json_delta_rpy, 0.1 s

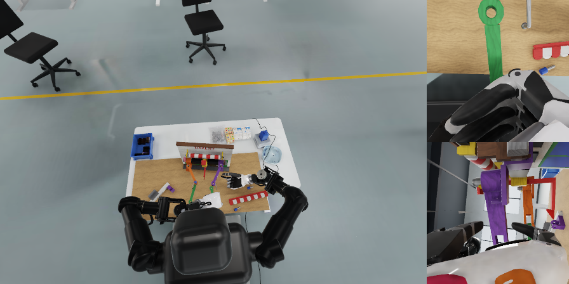R 395 -86 208, 29 94 19, 9 17 -98, 35, tips -25 116 190, -27 171 196, -32 130 140, -50 131 137, -69 135 136. L 228 -36 191, 10 -4 -99, 11 -99 5, 13, tips 24 129 188, 25 165 193, 33 132 138, 50 134 137, 68 137 134. Camera 8 -25 1314, 49 -1 -87, -2 -100 0

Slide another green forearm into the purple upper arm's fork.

{"right": {"grip": 0.39}, "left": {"position": {"x": 1.5, "y": -0.4, "z": 0.1}, "grip": 0.00}}
